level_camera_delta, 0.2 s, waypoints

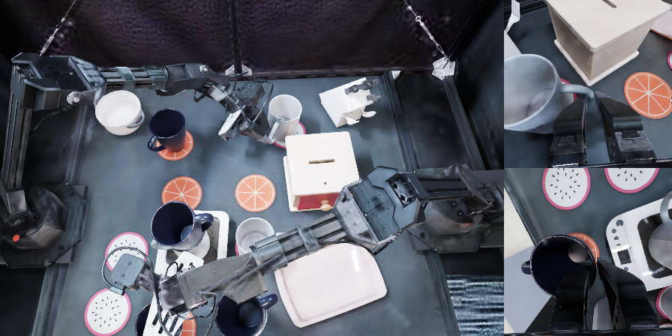R -174 742 86, -37 93 3, 35 11 93, 5. L 28 775 473, 73 56 -40, -46 -3 -89, 7. Camera 839, -1 89 45, 100 2 0

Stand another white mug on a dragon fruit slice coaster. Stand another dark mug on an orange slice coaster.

R503500496501499500495 L511486495502503495493
